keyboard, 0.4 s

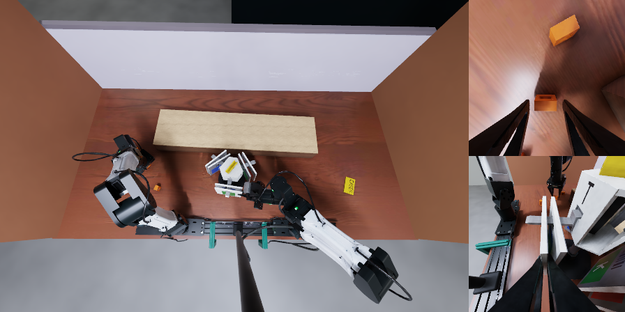R 39 761 110, -89 43 15, 16 -1 99, 7. L -424 862 268, -21 96 18, 60 -2 80, 47. Camera 896, 1 94 34, 100 -1 0

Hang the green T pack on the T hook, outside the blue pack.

R> x7 L> f4 w1
